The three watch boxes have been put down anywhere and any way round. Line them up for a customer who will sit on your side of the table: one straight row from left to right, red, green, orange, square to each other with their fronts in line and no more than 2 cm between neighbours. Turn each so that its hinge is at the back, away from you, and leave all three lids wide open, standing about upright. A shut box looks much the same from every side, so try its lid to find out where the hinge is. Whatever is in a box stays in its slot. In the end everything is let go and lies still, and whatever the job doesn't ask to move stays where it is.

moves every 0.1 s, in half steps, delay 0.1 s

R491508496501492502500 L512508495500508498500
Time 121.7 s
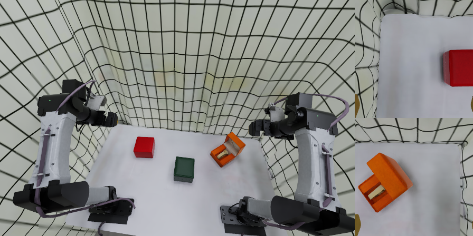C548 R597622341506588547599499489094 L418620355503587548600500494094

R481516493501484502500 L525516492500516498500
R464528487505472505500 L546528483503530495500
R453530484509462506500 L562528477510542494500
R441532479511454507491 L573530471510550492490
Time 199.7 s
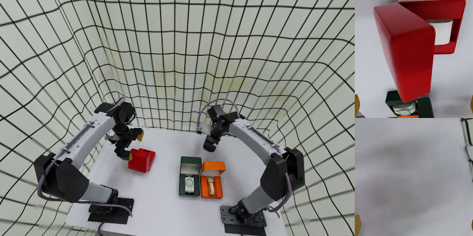C548 R549662356492597524543482588093 L451651336524597491527502596094

R517514513495500497500 L496512499496494516500
R519516513493502496500 L496512499494496515500
R520516511493502496500 L494510499497496514500
R517516513493502496500 L494510499497496514500
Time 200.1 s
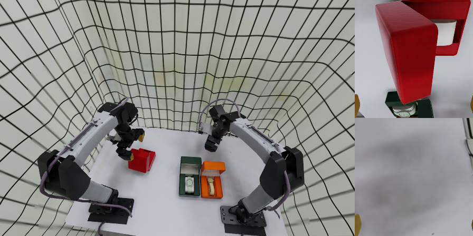C548 R551663356493597522544483588093 L452652336522597489526505596094

R513510514 L494510499499496512500
R509508513 L492508500499498512500
R505506514 L490508499499498512500
R505504514 L490508499499498512500
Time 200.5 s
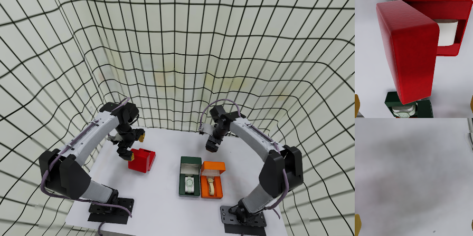C548 R552664356494598520544485588093 L453652336521597488525506597094

R505504514 L492508500499498512500
R503504513 L492506500500498508500
R503504511 L494504500499498506500
R500502506 L496502499
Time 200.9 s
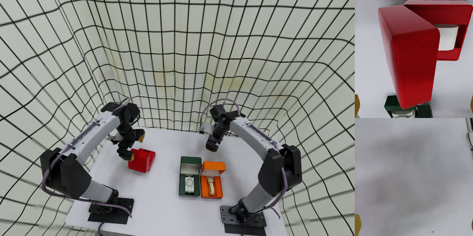C548 R553664357494598520545485588093 L452653336518598488525507597094

hold
hold
hold
hold
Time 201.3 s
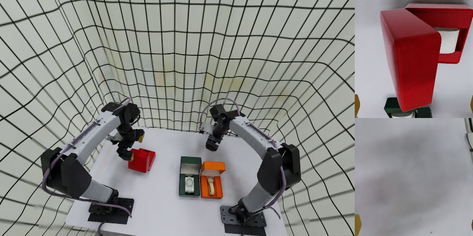C548 R553664357495598519544485588093 L451653336516598488524508597094

hold
L502516492500502500500
L503532486500504500500
L503546482
L501550480
L501542482
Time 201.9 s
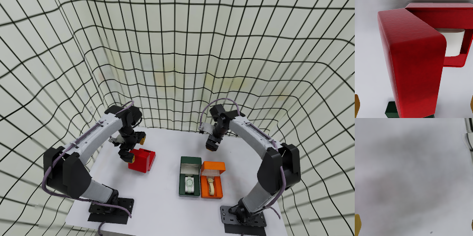C548 R553665357495598519544485588093 L452658335515598486526510596094

L501536482
L500534484
L502532486
L498522477
